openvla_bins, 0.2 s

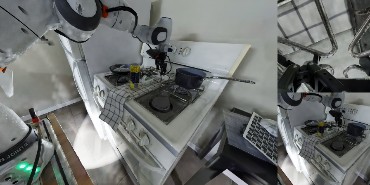R 175 -173 741, 4 75 66, -29 -62 73, 73. Camera 282, 4 -85 -53

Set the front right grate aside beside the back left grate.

128 128 128 129 129 127 255
